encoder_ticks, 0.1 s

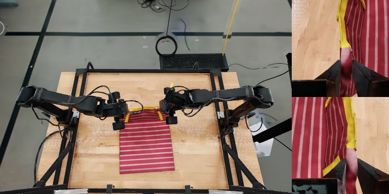R joints -3 87 63 -30 8 -13, 47 -72 164, 17 58 -80, 97 5 24, 12. L joints -6 79 59 -40 -21 -7, 25 126 171, 31 -51 -81, -95 -18 -25, 12. Camera -285 10 1033, 41 0 -91, 1 -100 0
2015,3035,2767,1705,2139,1898,12,1981,2944,2716,1595,1811,1967,12

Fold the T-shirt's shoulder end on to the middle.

2177,3022,2723,1737,2306,1932,0,1803,3032,2769,1540,1645,1873,0
